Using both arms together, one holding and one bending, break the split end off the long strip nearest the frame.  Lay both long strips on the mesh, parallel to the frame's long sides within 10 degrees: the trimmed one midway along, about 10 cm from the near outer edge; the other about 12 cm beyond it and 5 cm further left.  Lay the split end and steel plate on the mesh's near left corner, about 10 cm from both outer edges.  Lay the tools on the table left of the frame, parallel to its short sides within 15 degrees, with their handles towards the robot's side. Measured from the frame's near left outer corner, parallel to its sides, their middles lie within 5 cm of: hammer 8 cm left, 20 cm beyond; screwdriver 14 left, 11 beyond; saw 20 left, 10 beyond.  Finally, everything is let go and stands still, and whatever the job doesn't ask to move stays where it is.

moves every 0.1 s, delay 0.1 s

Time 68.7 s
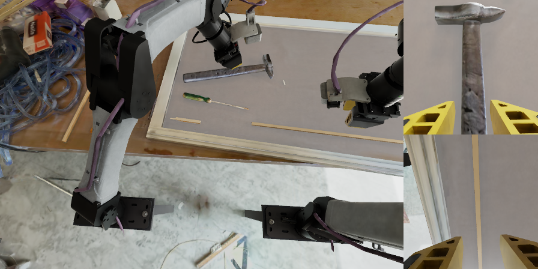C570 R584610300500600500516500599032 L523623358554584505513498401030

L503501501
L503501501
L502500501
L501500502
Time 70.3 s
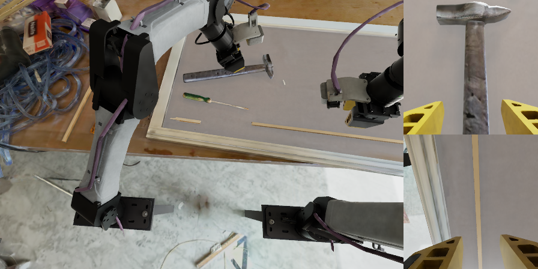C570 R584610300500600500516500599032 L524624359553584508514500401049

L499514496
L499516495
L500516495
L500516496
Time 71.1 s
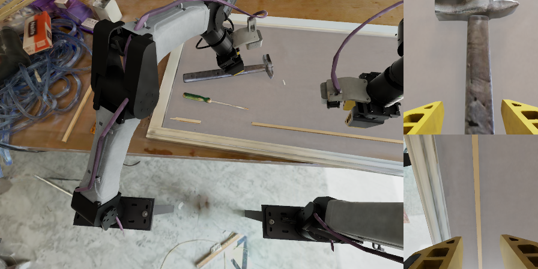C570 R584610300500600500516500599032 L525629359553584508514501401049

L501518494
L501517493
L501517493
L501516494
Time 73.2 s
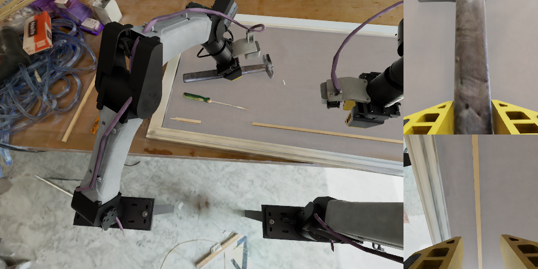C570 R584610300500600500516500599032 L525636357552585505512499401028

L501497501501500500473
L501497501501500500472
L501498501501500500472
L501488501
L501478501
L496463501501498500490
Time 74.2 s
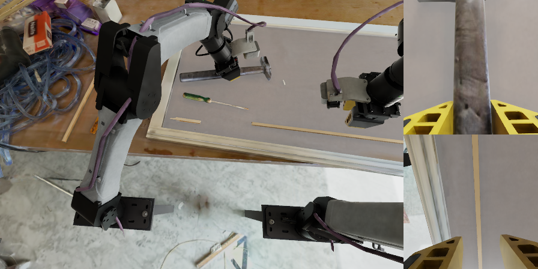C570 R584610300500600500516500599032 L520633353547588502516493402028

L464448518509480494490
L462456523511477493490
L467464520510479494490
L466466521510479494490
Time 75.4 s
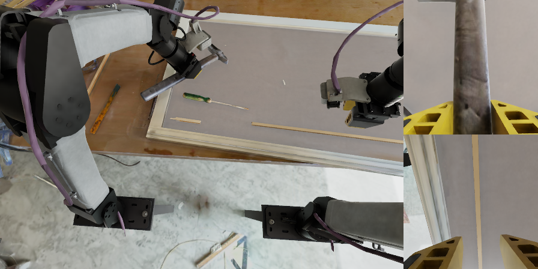C570 R584610300500600500516500599032 L485627353536590525565495425028

L461466522513478497490
L459465523513477497490
L464466522513479496490
L460466522513478497490
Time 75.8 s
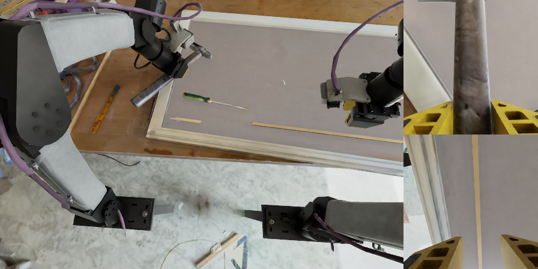C570 R584610300500600500516500599032 L473626353530590531578496438028

L457467522513477498490
L462468521513479498490
L458467521513478498490
L456468521514476499490
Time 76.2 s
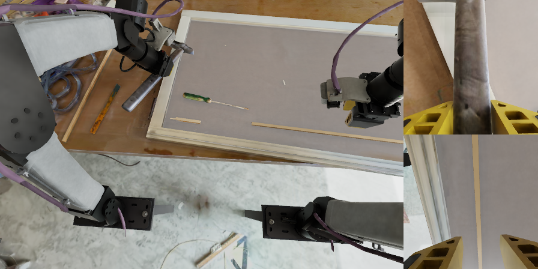C570 R584610300500600500516500599032 L462625354523590536588497453028

L460468520514479499490
L457474520514478500490
L456480521514477500490
L458483520513479500490
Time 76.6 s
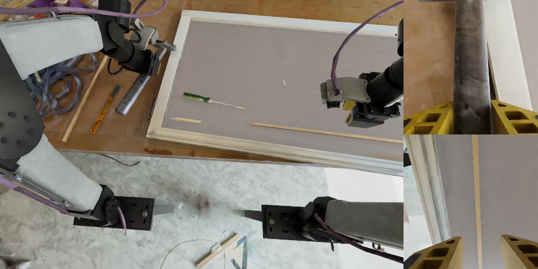C570 R584610300500600500516500599032 L451625354515590540595498470028

L466492520513483501490
L476496521514487501490
L484500522514491501490
L487501522513492500490
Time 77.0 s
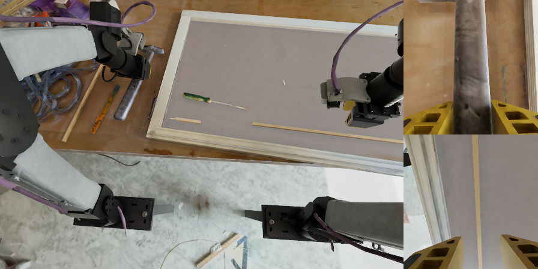C570 R584610300500600500516500599032 L445630353509590542598499481028

L488496524513493500490
L488497523512493501490
L488497522512494501490
L489497521511495501490
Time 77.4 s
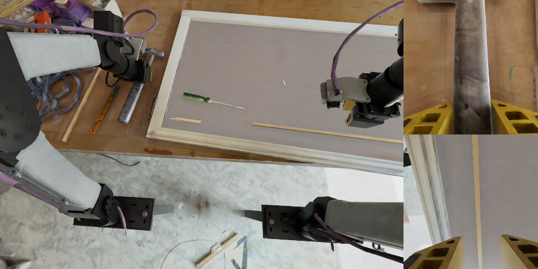C570 R584610300500600500516500599032 L444634354509589544598499482028

L489497520510495501490
L489497519510495501490
L489499516509495501490
L489501514508495501490
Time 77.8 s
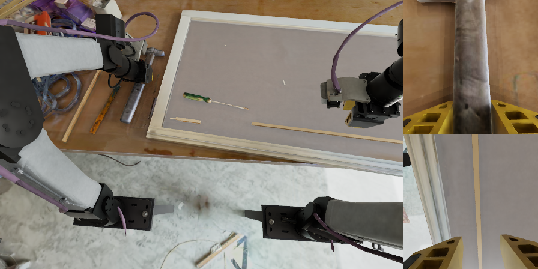C570 R584610300500600500516500599032 L444635356509588547598499482028

L489501513507495501490
L489501511505495501490
L489500509505495501490
L489499508504495501490
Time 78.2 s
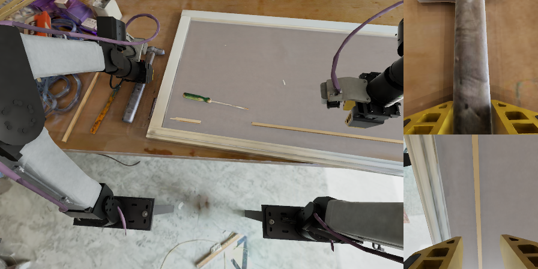C570 R584610300500600500516500599032 L444636357509587549598499482028

L489499507504495501490
L489499507504495501490
L489499507504495501490
L489498507503495501490
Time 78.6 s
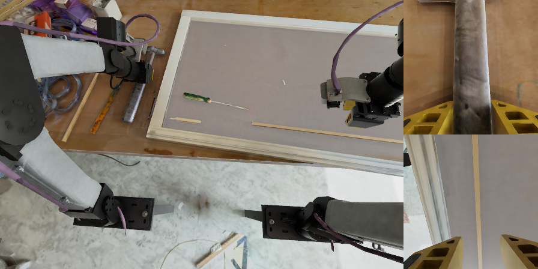C570 R584610300500600500516500599032 L444636357509586550599499483028

L492498506502496501490
L495497505502497501490
L498497503
L499497503
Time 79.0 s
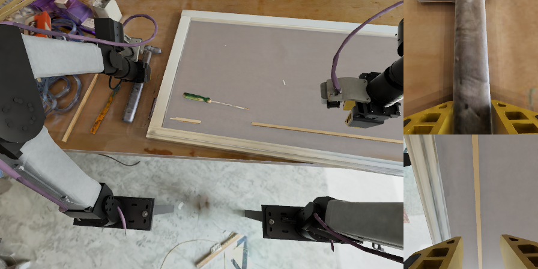C570 R584610300500600500516500599032 L442637358507586551599500487028

L500497502
L501497502
L501497502
L501497502
L502497502
L501497502
L501497502
L501497502
L501497502
L501497502
L501497502
L501497502
L501498502
L500497502
L501497502501501500516
L501497502501501500516
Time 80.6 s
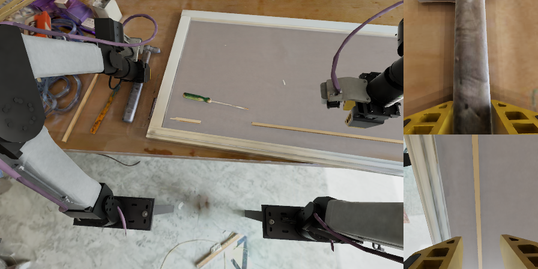C570 R584610300500600500516500599032 L442637358506585552599501487029

L500498502501500500514
L500502495
L500506490495500500500
L500507489495500500500
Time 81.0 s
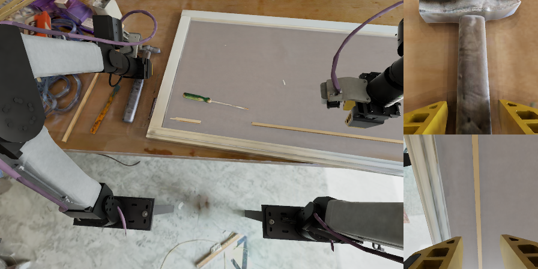C570 R584610300500600500516500599032 L442634361506583556599501487043

L500497490495500500500
L500486492496500500500
L496472490497501500500
L492462490
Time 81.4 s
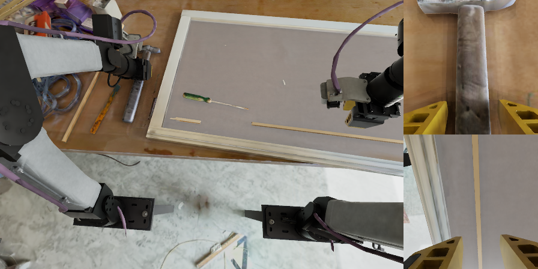C570 R584610300500600500516500599032 L442632359506584553599501487043

L482470479
L474484470496501500500
L471499464494502500500
L472512458491503500500
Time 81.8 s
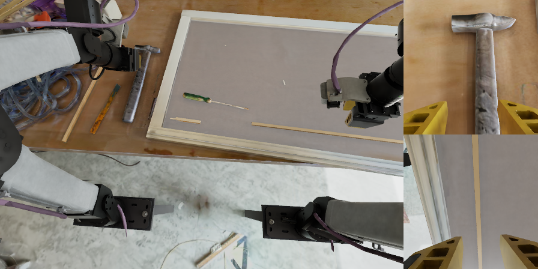C570 R584610300500600500516500599032 L433619355504582557599503489043

L474516456491504499500
L475515456492505499500
L485511469495505498500
L486510470496505498500
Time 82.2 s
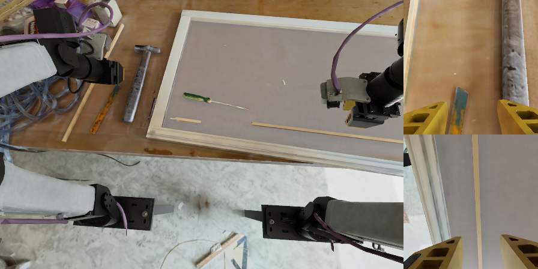C570 R584610300500600500516500599032 L423621344504585553599503488043

L484511469496506498500
L477512461495505498500
L485511470495504498500
L487510470495505497500
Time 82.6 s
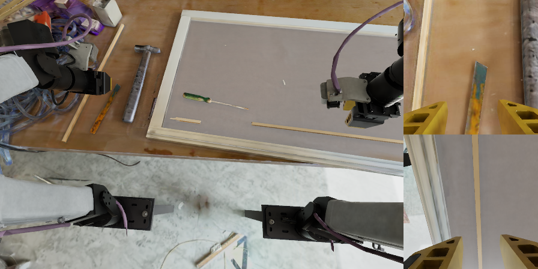C570 R584610300500600500516500599032 L414621336503586552599504488043

L487511468495506497500
L480512461495506496500
L487512468495505497500
L490511469496506496500
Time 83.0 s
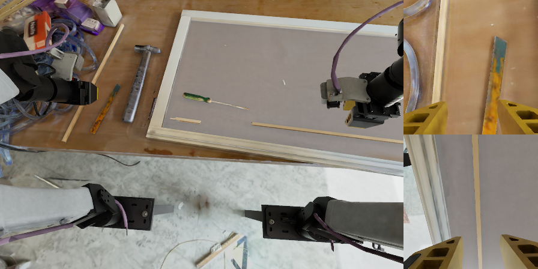C570 R584610300500600500516500599032 L405621328503586550599504487043

L490512468496507496500
L484512462496506495500
L490511470496505496500
L495510472496506495500
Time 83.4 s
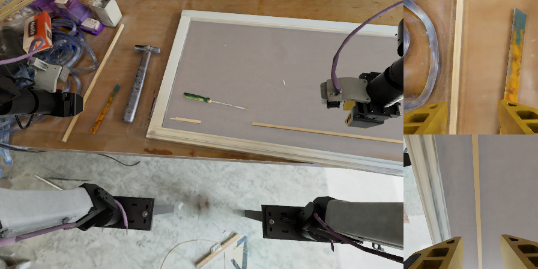C570 R584610300500600500516500599032 L397622320503587549599505486043

L498510474496507495500
L495509473497506494500
L494508475497505495500
L501507484498505495500
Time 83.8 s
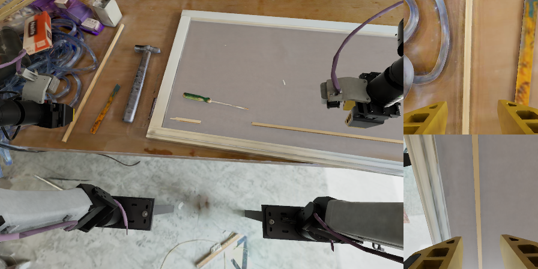C570 R584610300500600500516500599032 L392623313504588546598505483043

L503506488498505494500
L503506490499504494500
L501505490499503494500
L501506491499502494500
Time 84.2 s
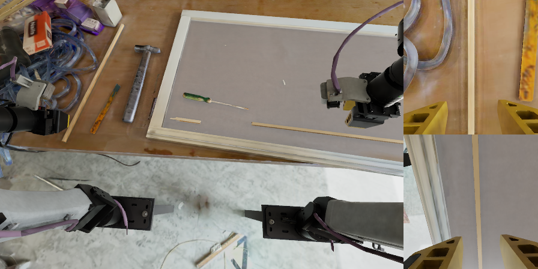C570 R584610300500600500516500599032 L390623310505589546598505481043

L502506492499502494500
L502507492499502494500
L502507492499502493500
L504507494499502493500
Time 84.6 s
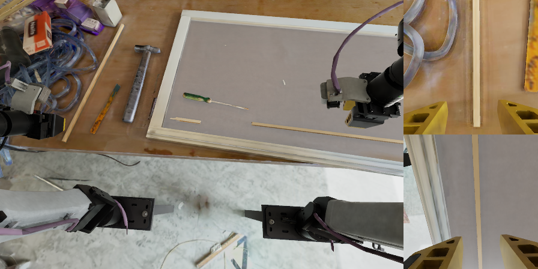C570 R584610300500600500516500599032 L388623307504589545598505480043

L506507497499502493500
L508506499499502493500
L508506499499501493500
L508506499499501493500
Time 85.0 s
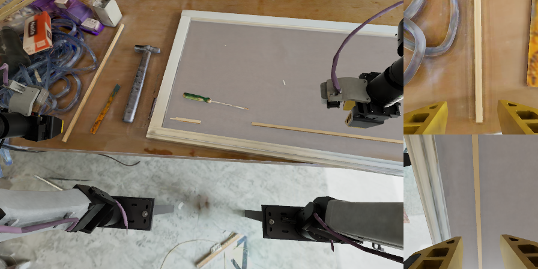C570 R584610300500600500516500599032 L388623307505589545598505479043

L508507499499501493500
L507505499500501494500
L505503499500500496500
L503500500
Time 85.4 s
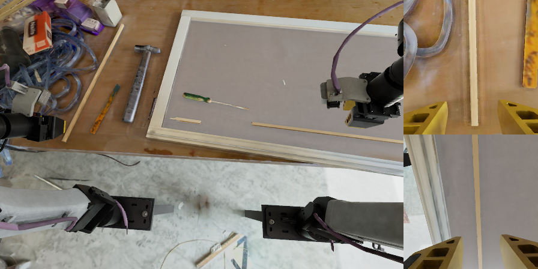C570 R584610300500600500516500599032 L389624307509589545598501478043

hold
hold
hold
L500503500500500500491
L499506500500500501491
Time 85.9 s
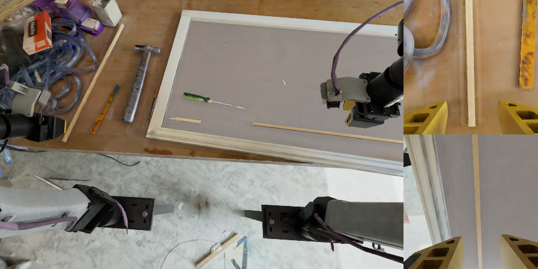C570 R584610300500600500516500599032 L389624307510589545598500478039

L500509501500500500495
L501512500
L501512500
L502513499
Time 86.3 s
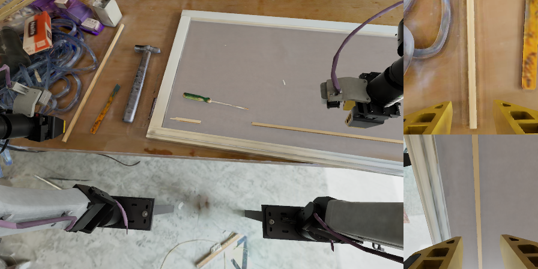C570 R584610300500600500516500599032 L389626307510589545598500478035

L503514499
L503515499
L503516499
L503515500
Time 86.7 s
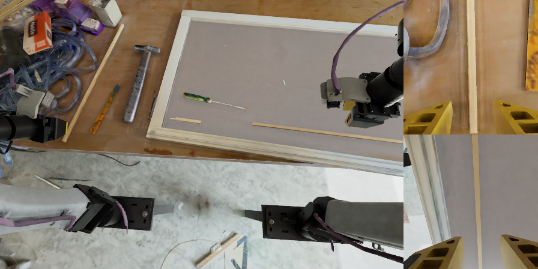C570 R584610300500600500516500599032 L389628307511589545598499478035

L503515500
L503515500
L503515500
L503515500
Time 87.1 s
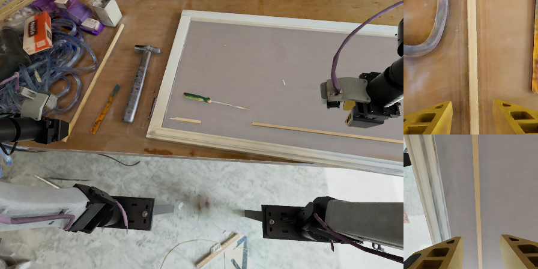C570 R584610300500600500516500599032 L389631307511589545598499478035

L503515500
L504515500
L504515500499499500500
L504513500
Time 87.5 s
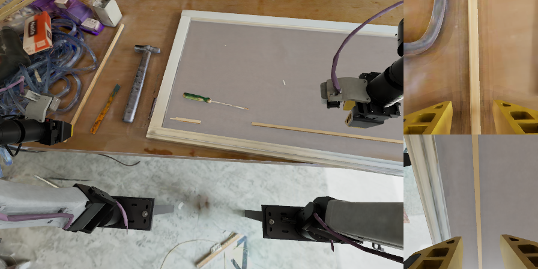C570 R584610300500600500516500599032 L389634307510589545598499478035

L503510499
L504508499
L504507498
L505508498
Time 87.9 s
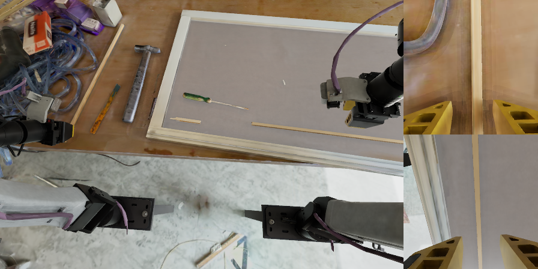C570 R584610300500600500516500599032 L388635308510588546598500479035

L505508497
L504506498
L501504499
L499502499
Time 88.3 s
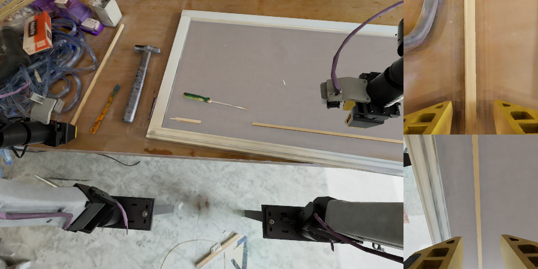C570 R584610300500600500516500599032 L390637307511589545598499479035

L499501499
hold
hold
hold
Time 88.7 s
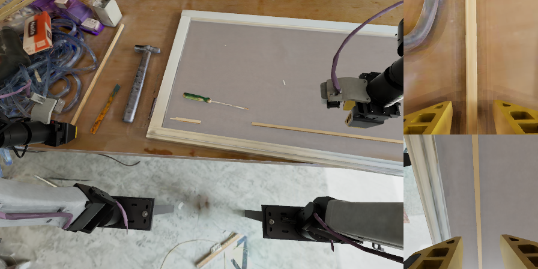C570 R584610300500600500516500599032 L389637307510589545598499480035

hold
L501500500500500500465
L501500500500500500465
L501500500500500500487
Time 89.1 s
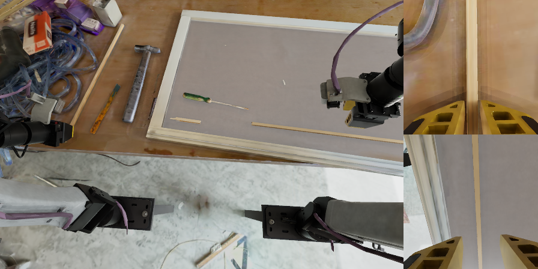C570 R584610300500600500516500599032 L389637307510589544598499479009

L500500499500500500492
L500500499500500500492
L500500499500500500492
L500490500
L500481499
L501466500
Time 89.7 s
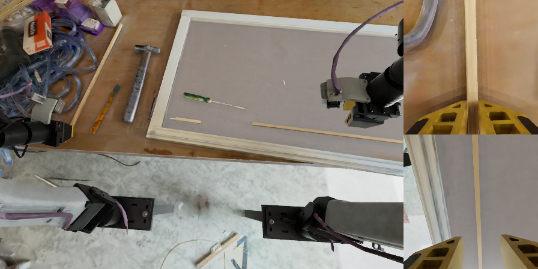C570 R584610300500600500516500599032 L390637307510589544598499479009

L500452502
L513446508502505502492
L530447511502510501492
L544464511501514499492
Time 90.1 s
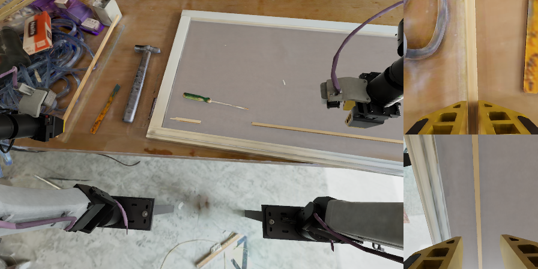C570 R584610300500600500516500599032 L393623309510589545597502475009

L548478508500514498492
L545488508500513498492
L544491509500512499492
L544493508501512499492
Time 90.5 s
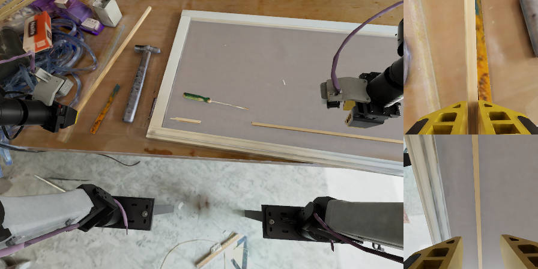C570 R584610300500600500516500599032 L409619312519589541591499459009

L543494509501512500492
L542494509501512500492
L541493511502512500492
L540493511502511500492
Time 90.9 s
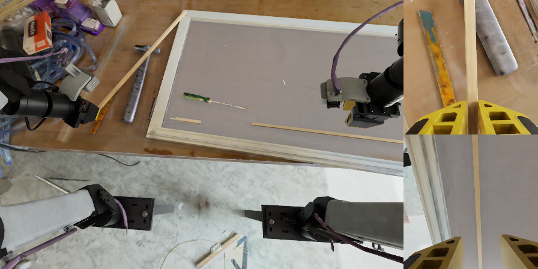C570 R584610300500600500516500599032 L424619315526590536583498444009

L540493512503511500492
L540492514503511501492
L540492515504511501492
L540492517504511500492
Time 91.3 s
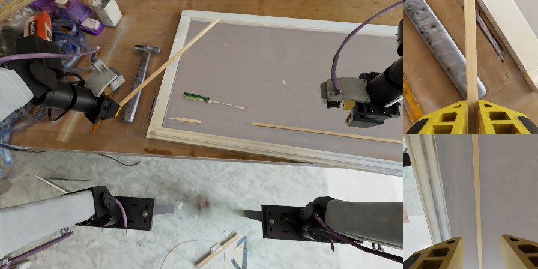C570 R584610300500600500516500599032 L439619316531590530573497432009

L539492520504511500492
L539491522504511500492
L540488524505512500492
L541487525506512499492
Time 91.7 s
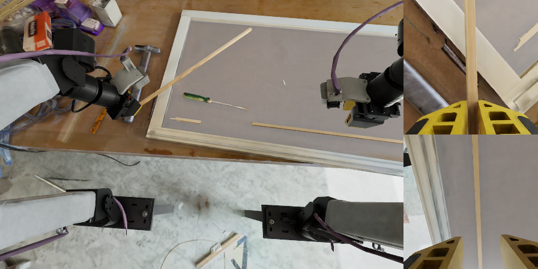C570 R584610300500600500516500599032 L452620318535591523562496422009

L541488525506512499492
L542489524506512499492
L543489523505512499492
L544489523505512499492
